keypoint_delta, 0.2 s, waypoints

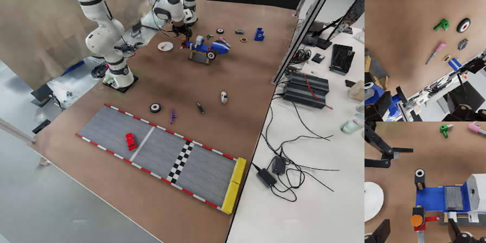R -2 686 1235, 16 88 45, 91 5 -41, 88. L 54 657 1398, 84 54 -2, 37 -55 75, 87. Camera 869, -1 83 56, 100 2 0

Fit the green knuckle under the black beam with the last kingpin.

R500500500500500500500500500 L539489495480509546480532552
